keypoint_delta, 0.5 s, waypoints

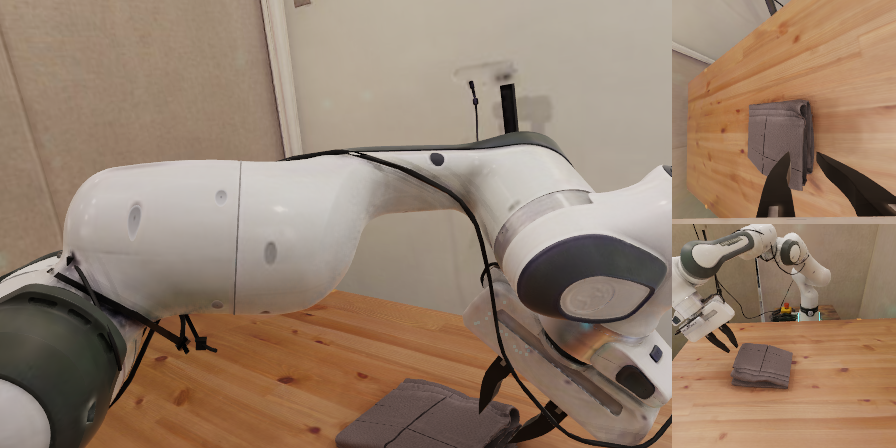R 152 398 496, -37 85 38, 61 53 -58, 42. Camera 500, -3 27 96, 99 12 0

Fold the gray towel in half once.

R491408508530539467551514448
